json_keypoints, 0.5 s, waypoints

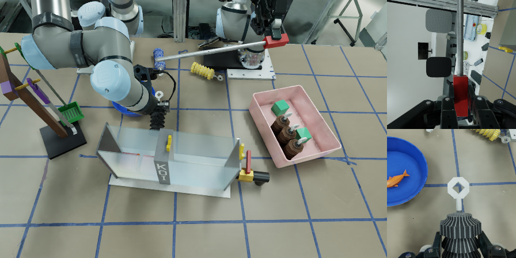R 449 -72 173, -36 24 -90, 7 97 23, 52. L 459 215 494, 94 10 -34, -33 -11 -94, 20. Camera 874 6 796, -50 7 -87, 2 100 7
{"right": {"points": [492.2, -100.1, 281.3, 446.5, -106.4, 164.9, 451.5, -36.7, 181.2]}, "left": {"points": [346.7, 202.3, 534.8, 452.4, 212.3, 475.4, 465.6, 216.7, 513.3]}}

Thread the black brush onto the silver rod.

{"right": {"points": [494.2, -111.5, 283.7, 446.7, -95.5, 173.6, 449.7, -64.5, 181.4]}, "left": {"points": [346.7, 202.3, 534.7, 455.6, 213.4, 484.6, 462.3, 215.6, 503.8]}}
